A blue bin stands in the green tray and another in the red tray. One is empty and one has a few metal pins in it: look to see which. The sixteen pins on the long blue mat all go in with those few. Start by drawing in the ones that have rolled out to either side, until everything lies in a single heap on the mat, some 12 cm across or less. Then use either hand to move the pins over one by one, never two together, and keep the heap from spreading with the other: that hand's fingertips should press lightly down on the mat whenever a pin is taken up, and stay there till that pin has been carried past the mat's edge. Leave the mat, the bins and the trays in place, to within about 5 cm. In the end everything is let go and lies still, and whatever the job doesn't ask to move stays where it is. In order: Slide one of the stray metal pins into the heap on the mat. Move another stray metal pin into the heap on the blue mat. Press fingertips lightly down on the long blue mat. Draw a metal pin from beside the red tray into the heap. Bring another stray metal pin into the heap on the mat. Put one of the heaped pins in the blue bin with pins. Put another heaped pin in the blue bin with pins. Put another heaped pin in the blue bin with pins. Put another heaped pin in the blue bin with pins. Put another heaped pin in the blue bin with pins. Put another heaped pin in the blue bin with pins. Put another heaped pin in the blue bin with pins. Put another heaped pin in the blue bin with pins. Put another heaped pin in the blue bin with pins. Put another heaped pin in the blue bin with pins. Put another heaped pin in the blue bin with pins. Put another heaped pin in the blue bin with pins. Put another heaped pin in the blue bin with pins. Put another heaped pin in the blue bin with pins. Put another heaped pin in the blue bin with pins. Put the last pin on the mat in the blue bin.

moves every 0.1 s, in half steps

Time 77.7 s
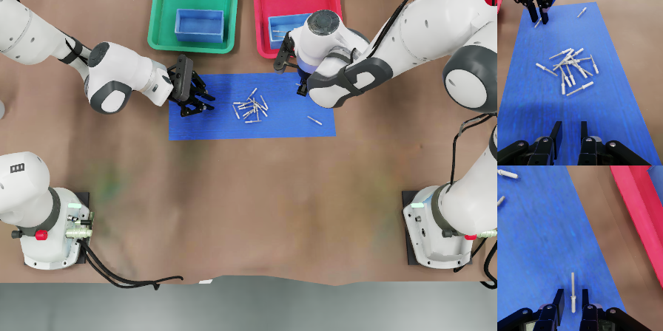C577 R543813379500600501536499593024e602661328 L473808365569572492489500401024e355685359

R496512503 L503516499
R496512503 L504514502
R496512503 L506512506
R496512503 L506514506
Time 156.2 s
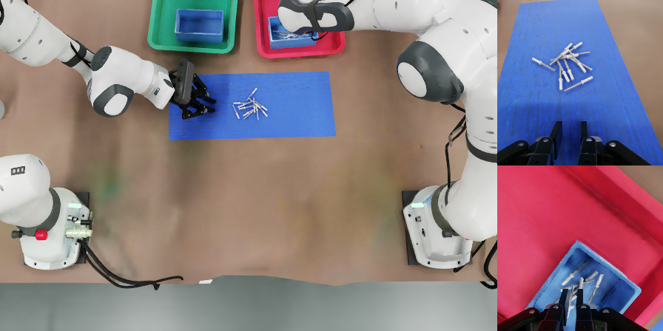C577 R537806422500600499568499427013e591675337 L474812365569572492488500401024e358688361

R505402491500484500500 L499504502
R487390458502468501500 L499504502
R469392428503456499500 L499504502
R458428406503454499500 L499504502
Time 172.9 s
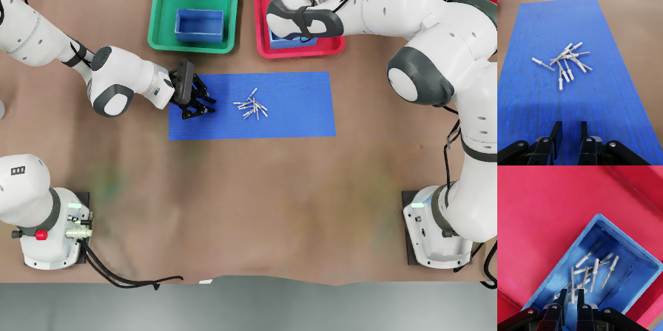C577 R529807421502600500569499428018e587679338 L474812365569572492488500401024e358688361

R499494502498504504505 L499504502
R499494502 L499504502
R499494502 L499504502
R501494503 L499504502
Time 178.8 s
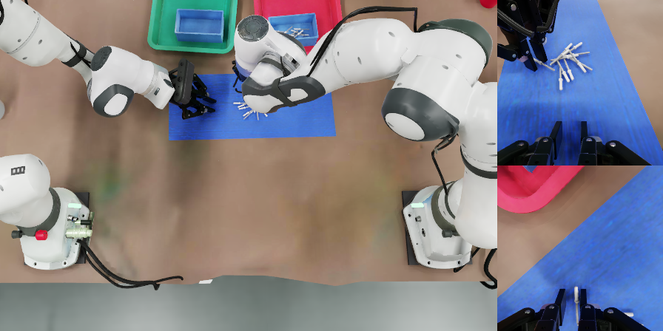C577 R503812376500600500577500437018e579673322 L474812365569572492488500401024e358688361

R504504497498500499480 L499504502
R502502496500500500483 L499504502
R501502498500500500493 L499504502
R501502498500500500495 L499504502
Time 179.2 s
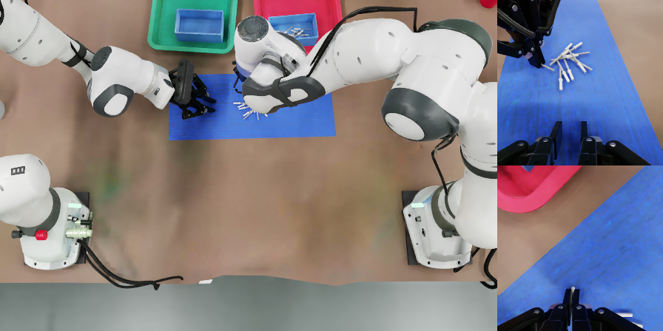C577 R503813376500600500577500437005e579673322 L474812365569572492488500401024e358688361

R501502498500500500495 L499504502
R501502498500500500495 L499504502
L499504502
L499504502
L499504502
L499504502
R505488496 L499504502
R508474493 L499504502
R511458492 L499504502
R512440491 L499504502
R515428490 L499504502
R518420487 L499504502
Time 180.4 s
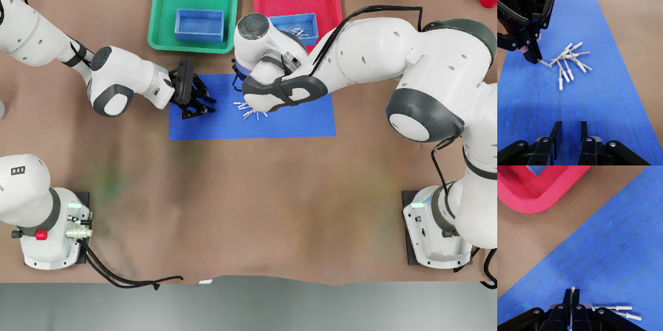C577 R502808376499600501577502437005e580670321 L474812365569572492488500401024e358688361

R522420485 L499504502
R524420486 L499504502
R525430484 L499504502
R524440486 L499504502
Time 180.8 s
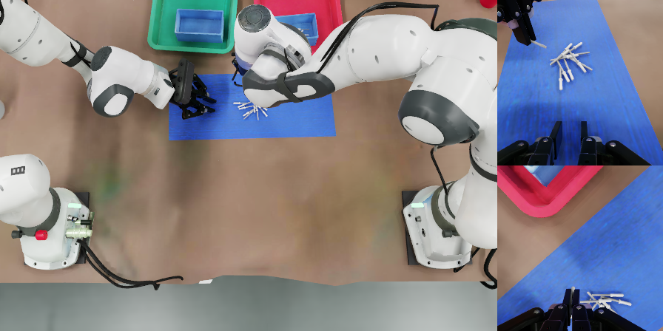C577 R503799376499600502577502437005e583666318 L474812365569572492488500401024e358688361

R518462487 L499504502
R515480490 L499504502
R511492492 L499504502
R507500495 L499504502
R504504497 L499504502
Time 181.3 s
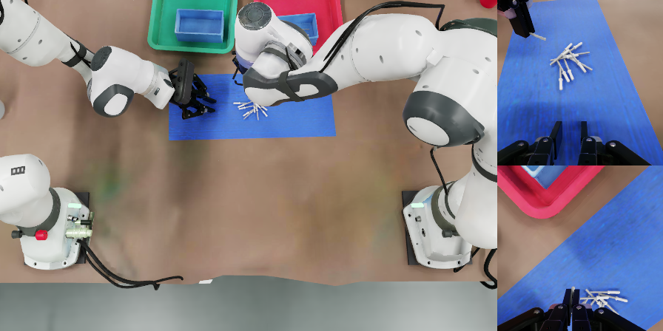C577 R503798376499600502577502437005e584665318 L474812365569572492488500401024e358688361

R503504499 L499504502
L499504502
L499504502
R499494502 L499504502
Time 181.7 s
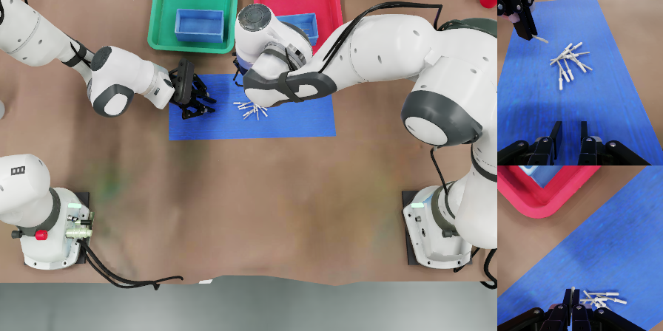C577 R504799376500600501577501437005e584666318 L474812365569572492488500401024e358688361

R498492504 L499504502
R498492504 L499504502
R499494502 L499504502
R502496501 L499504502
L499504502
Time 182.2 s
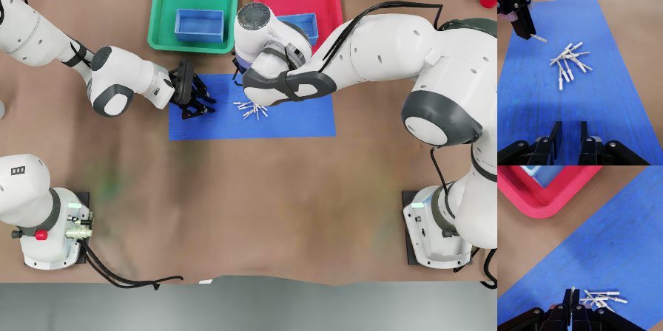C577 R503798376500600501577501437005e584666318 L474812365569572492488500401024e358688361

L499504502
L499504502
L499504502
L499504502
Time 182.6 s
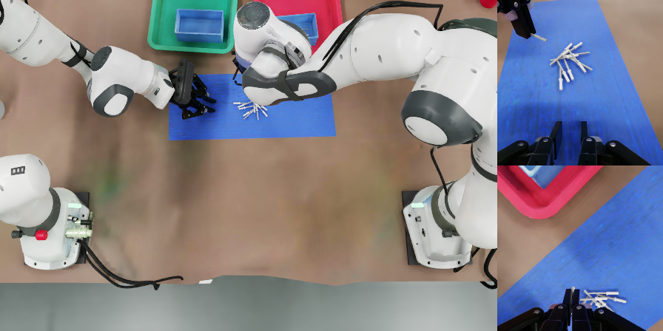C577 R504798376500600501577500437005e584666318 L474812365569572492488500401024e358688361

L499504502
L499504502
L499504502
L499504502
L499504502
R498494499499482502495 L499504502
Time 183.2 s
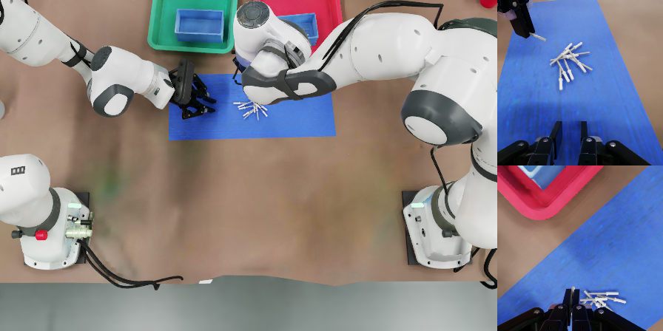C577 R504798376501600500578500437005e584666318 L474812365569572492488500401024e358688361

R498486499499466502495 L499504502
R508478511499452502495 L499504502
R519470524500446500495 L499504502
R533470539501442498495 L499504502
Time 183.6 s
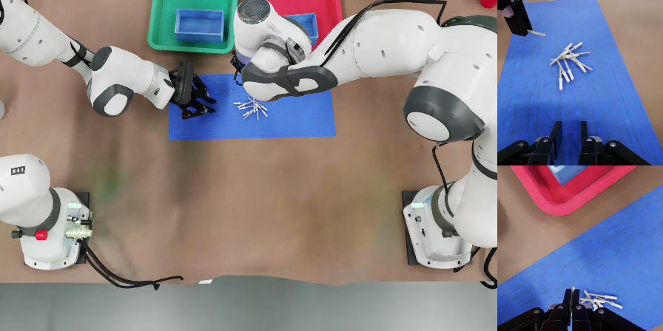C577 R504797377500600499588500453005e585666320 L474812365569572492488500401024e358688361

R542470548503440499495 L499504502
R548472554503440499495 L499504502
R551476553503438499495 L499504502
R551478553503438499495 L499504502
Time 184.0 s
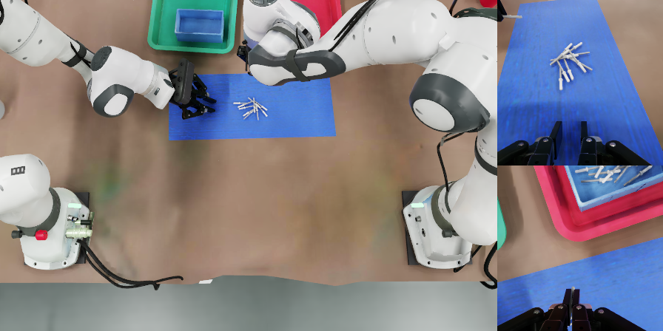C577 R509794386499600499598500479005e589665323 L474812365569571492488500401024e358688361

R550478550503438499495 L499504502
R548478549504438497495 L499504502
R547478551504438497495 L499504502
R547478551504438497495 L499504502
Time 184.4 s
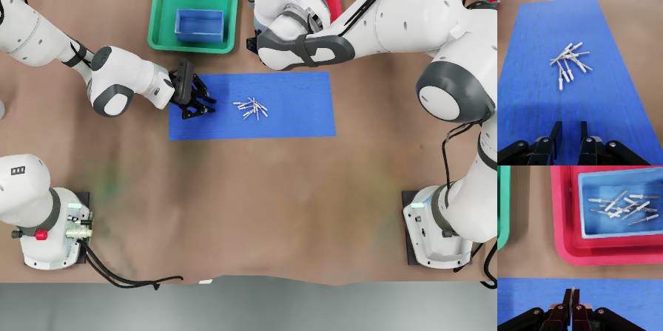C577 R516793394499600499600501507005e592665326 L474812365569571492488500401024e358688361

R547478551503438499495 L499504502
R546480553503438499495 L499504502
R546482553503438499495 L499504502
R545486555504438497495 L499504502
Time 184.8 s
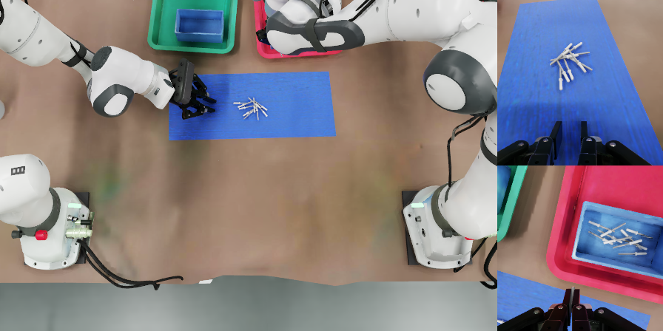C577 R522791402499600499594501535005e596665329 L474812365569571492488500401024e358688361

R543488554504438497495 L499504502
R542494555504438497495 L499504502
R540498556501438498495 L499504502
R539504558501438498495 L499504502
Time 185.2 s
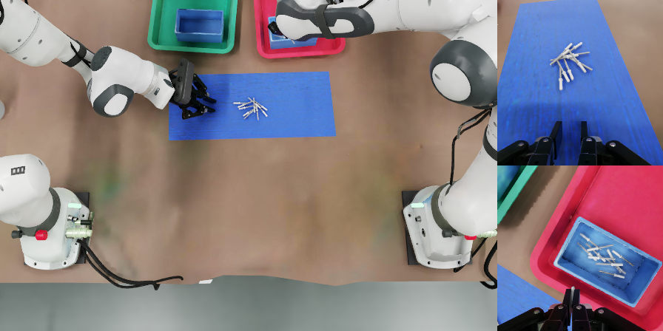C577 R529789410499600499580501559005e600666332 L474812365569571492488500401024e358688361

R538506560501438498495 L499504502
R536514559503438499495 L499504502
R534520558503438499495 L499504502
R528536548503438499495 L499504502
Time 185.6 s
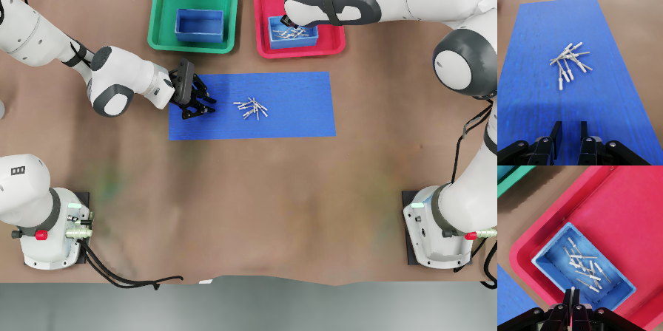C577 R535791418499600499561501579005e602668337 L474812365569571492488500401024e358688361

R522550539504438497495 L499504502
R511542526503454499495 L499504502
R499544518503462499495 L499504502
R492540514504470500495 L499504502
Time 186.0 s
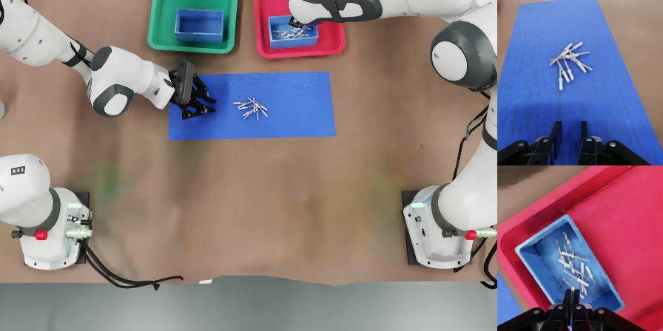C577 R538797421501600497543502590005e603672341 L474812365569571492488500401024e358688361

R491538511506472501495 L499504502
R491530511506478501495 L499504502
R493528512506484501495 L499504502
R493524512506488501495 L499504502
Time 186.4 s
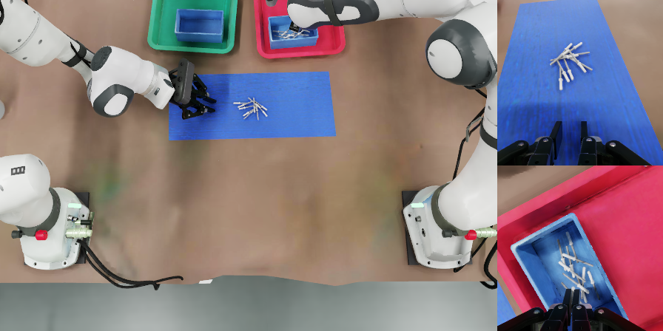C577 R538801421501600497537502593005e602675343 L474812365569571492488500401024e358688361

R493522512506490501495 L499504502
R493522512508490502495 L499504502
R493520512508492502495 L499504502
R496520511506492501495 L499504502
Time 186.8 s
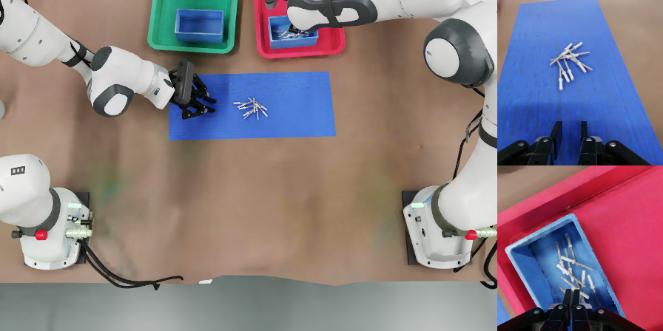C577 R538804421501600497536502593005e602676344 L474812365569571492488500401024e358688361

R496518511506492501495 L499504502
R496514511506492501495 L499504502
R496510511506492501495 L499504502
R498506512506492501495 L499504502
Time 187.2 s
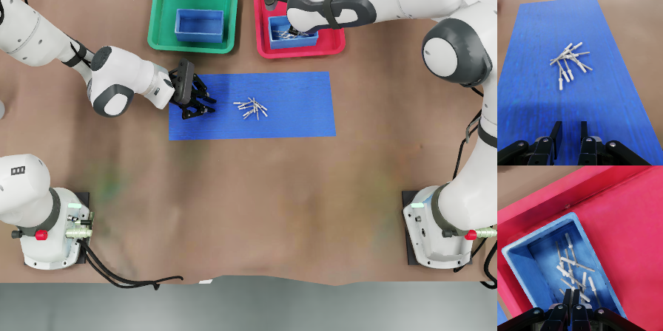C577 R538806421501600497535503593005e602677345 L474812365569571492488500401024e358688361

R498504512508494502495 L499504502
R498502512508494502495 L499504502
R496502511506494501495 L499504502
R497504510506492501495 L499504502
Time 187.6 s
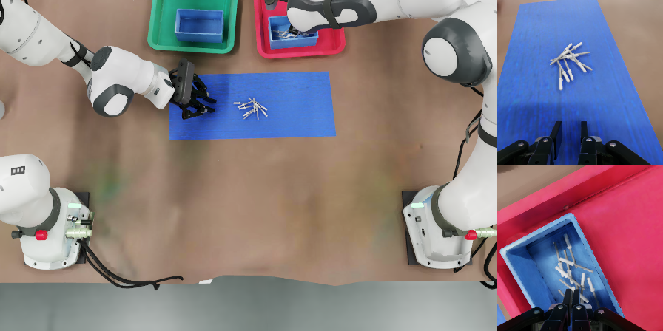C577 R538806421500600497536502593005e602677345 L474812365569571492488500401024e358688361

R497504510506492501495 L499504502
R497504510506492501495 L499504502
R497504510506494501495 L499504502
R497504510506494501495 L499504502
R499504506504494500495 L499504502
R499502506504494500495 L499504502
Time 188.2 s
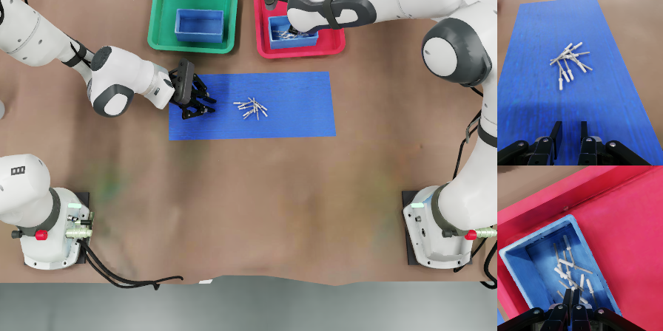C577 R537806422500600498535502594005e602677345 L474812365569571492488500401024e358688361

R499502506504494500495 L499504502
R499502506504496500495 L499504502
R499502506504496500495 L499504502
R499502506504496500495 L499504502
R499502506504496500495 L499504502
R499502506504496500495 L499504502
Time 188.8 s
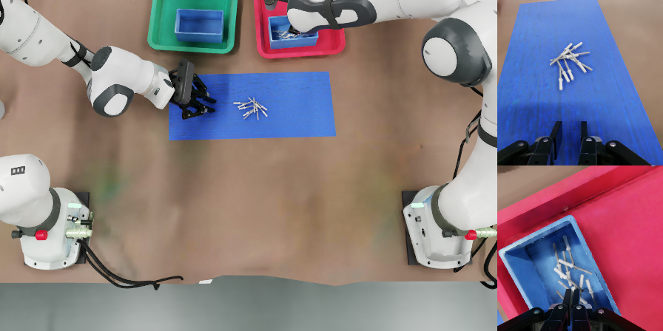C577 R537806422500600499534501594005e602677345 L474812365569571492488500401024e358688361

R500502504 L499504502
L499504502
L499504502
L499504502
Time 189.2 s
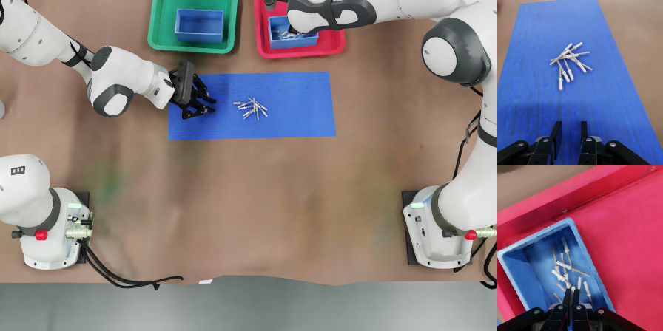C577 R537806423500600500533500594005e602677345 L474812365569571492488500401024e358688361

L499504502
L499504502
R502500496501500498514 L499504502
R502500496501500498505 L499504502
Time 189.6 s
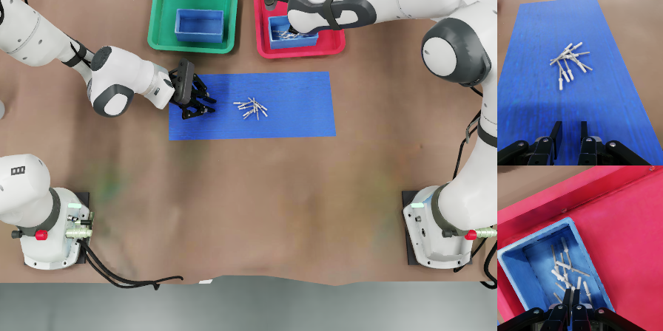C577 R537806423500600500533500595010e602677345 L474812365569571492488500401024e358688361

L499504502
R502498496500500500495 L499504502
L499504502
L499504502
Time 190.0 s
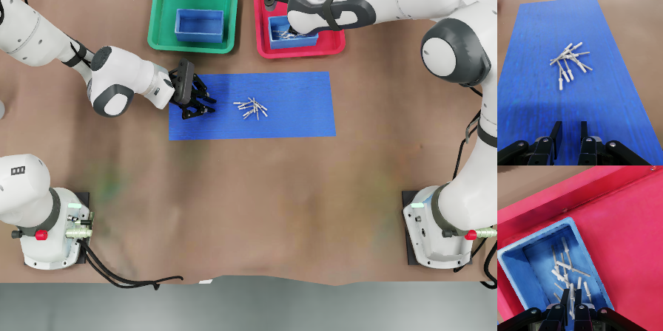C577 R537807423500600500532500595010e602677345 L474812365569571492488500401024e358688361

R502498496 L499504502
R502498496 L499504502
R501496498 L499504502
R501496498 L499504502
R501496498 L499504502
R501482498 L499504502
R502468496 L499504502
R503434495500504500500 L499504502
R505404491500508500500 L499504502
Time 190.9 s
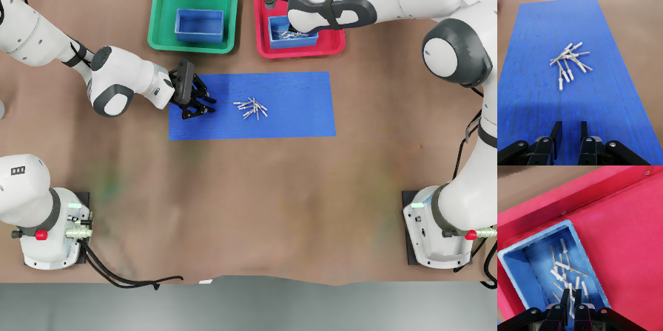C577 R537804424500600502532499595010e602676344 L474812365569571492488500401024e358688361

R488392459498512499500 L499504502
R473390425496518500500 L499504502
R457424401494520499500 L499504502
R449456390495520497500 L499504502
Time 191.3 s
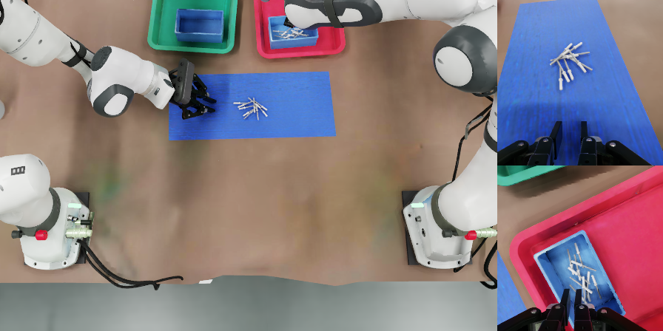C577 R532790418499600503537498593010e602669337 L474812365569571492488500401024e358688361

R450482392495520497500 L499504502
R450498397494520499500 L499504502
R448504405496522500500 L499504502
R448504412496522500500 L499504502
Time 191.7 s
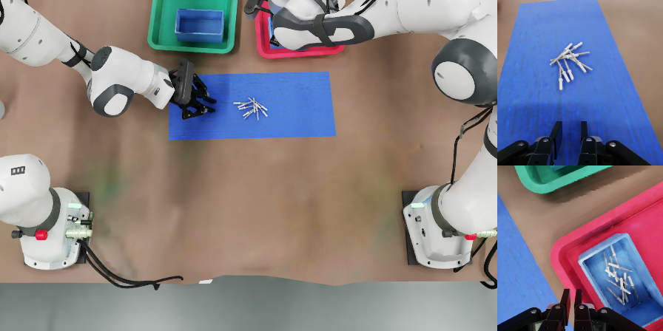C577 R524791404501600501543498590010e599666332 L474812365569571492488500401024e358688361

R445504413497522501500 L499504502
R443504413497520501500 L499504502
R444502416499520502500 L499504502
R444502416499520502500 L499504502
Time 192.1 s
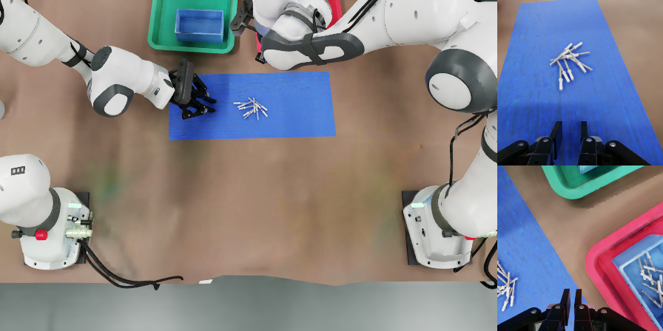C577 R515793393501600501549499587010e595666329 L474812365569571492488500401024e358688361

R444502416499520502500 L499504502
R445502417499520502500 L499504502
R445508417499520502500 L499504502
R448514421500520500500 L499504502
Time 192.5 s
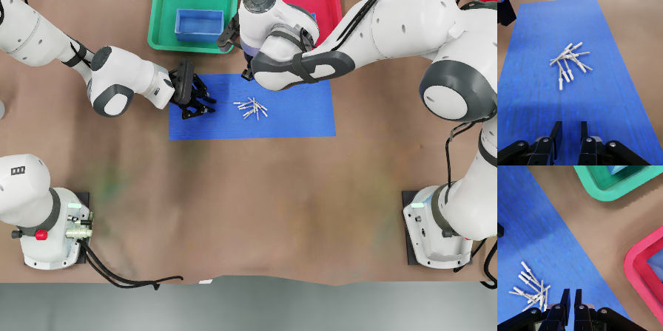C577 R506795381500600501554499584010e592666326 L474812365569571492488500401024e358688361

R452518430498518499500 L499504502
R463516447498516499500 L499504502
R475528470500516500500 L499504502
R484536487500516500500 L499504502
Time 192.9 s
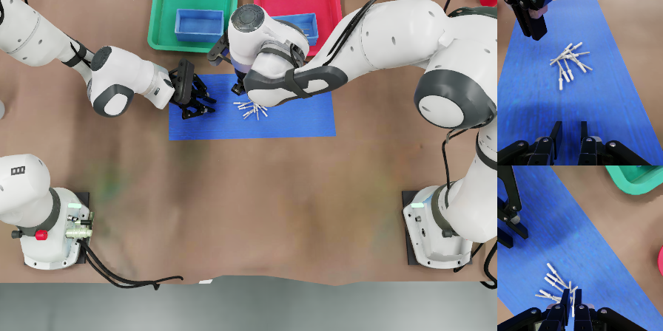C577 R501797372500600500559500581010e589666325 L474812365569571492488500401024e358688361

R491542495500514500500 L499504502
R494542499500512500500 L499504502
R492536498501512498500 L499504502
R492530498501510498500 L499504502
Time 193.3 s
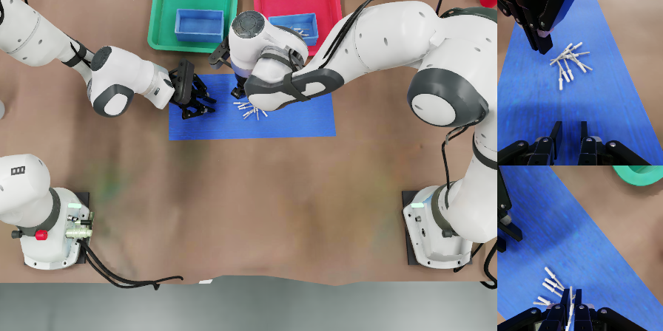C577 R501803372500600500562500579010e587668326 L474812365569571492488500401024e358688361

R492524498501510498500 L499504502
R491522500501508498500 L499504502
R492522502501506498500 L499504502
R491520504501506498500 L499504502
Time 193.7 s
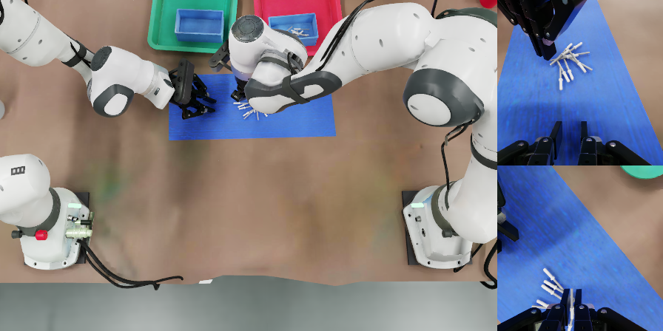C577 R501805371500600500562500578010e586670326 L474812365569571492488500401024e358688361

R491516504500506500500 L499504502
R488510505502506501500 L499504502
R488506505502506501500 L499504502
R491504504501506498500 L499504502
